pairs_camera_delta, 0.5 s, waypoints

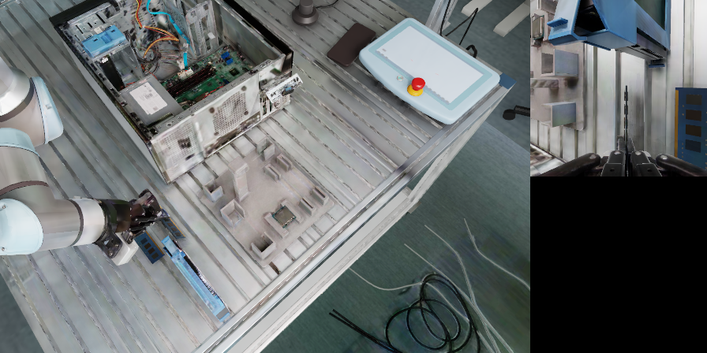R -216 82 800, 44 4 89, -61 75 26, 4. Camera 770, -2 -46 -89

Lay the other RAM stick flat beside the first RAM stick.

position x=-1 y=+0 z=+4 rotation rx=+0.2 ry=-0.1 rz=+0.1 grip=+11
